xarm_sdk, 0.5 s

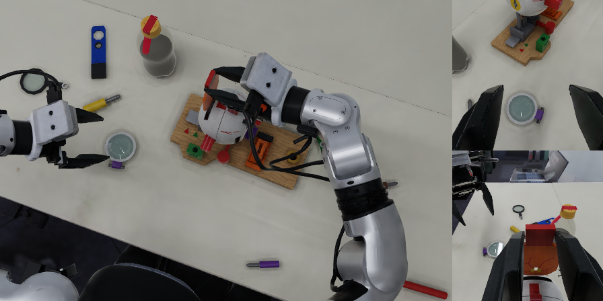R 352 47 226, 8 96 -25, 100 -7 3, 23. L 246 200 130, 39 -71 -59, -87 -49 1, 56. Camera 84 -55 941, 24 8 -97, 31 -95 0
right.set_servo_cartesian([351.5, 47.0, 225.8, 173.9, -75.4, 91.8])
right.set_gripper_position(240)
left.set_servo_cartesian([246.0, 200.2, 130.0, 178.9, -54.1, -59.6])
left.set_gripper_position(580)

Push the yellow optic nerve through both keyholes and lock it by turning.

right.set_servo_cartesian([351.3, 45.5, 215.6, 176.2, -74.9, 89.4])
right.set_gripper_position(0)
left.set_servo_cartesian([246.1, 200.1, 129.9, 178.8, -54.2, -59.6])
left.set_gripper_position(596)
